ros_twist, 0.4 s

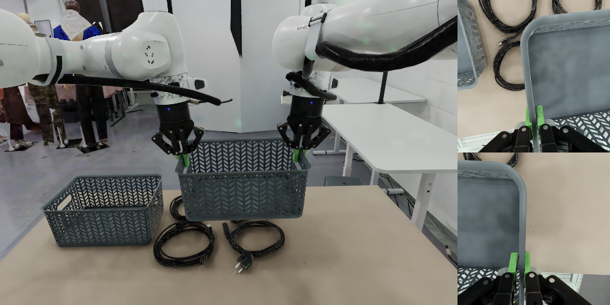R 554 -231 272, 0 9 -100, 0 -100 -9, 5. L 549 61 268, 0 -10 -99, 0 -99 10, 5. Camera -140 -63 569, 93 1 -37, 0 -100 -3

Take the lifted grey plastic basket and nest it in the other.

right_twist: {linear: {x: 0.000, y: 0.000, z: 0.007}, angular: {x: 0.00, y: 0.00, z: 0.00}}
right_gripper: {position: 0.045}
left_twist: {linear: {x: 0.000, y: 0.000, z: 0.000}, angular: {x: 0.00, y: 0.00, z: 0.00}}
left_gripper: {position: 0.000}
